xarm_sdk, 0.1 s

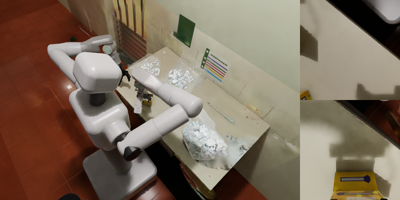R 281 57 130, 14 12 -98, -66 75 0, 49. L 277 292 102, 7 -38 -92, -64 69 -33, 60. Camera -102 -506 1127, 34 45 -83, 80 -60 1
right.set_servo_cartesian([281.3, 57.0, 130.5, -179.7, 10.5, -138.4])
right.set_gripper_position(590)
left.set_servo_cartesian([277.2, 291.8, 102.1, -160.2, -10.9, -141.3])
left.set_gripper_position(728)

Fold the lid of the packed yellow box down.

right.set_servo_cartesian([278.4, 53.0, 106.6, -180.0, 10.2, -138.5])
right.set_gripper_position(602)
left.set_servo_cartesian([277.0, 291.8, 102.0, -160.3, -10.9, -141.2])
left.set_gripper_position(730)
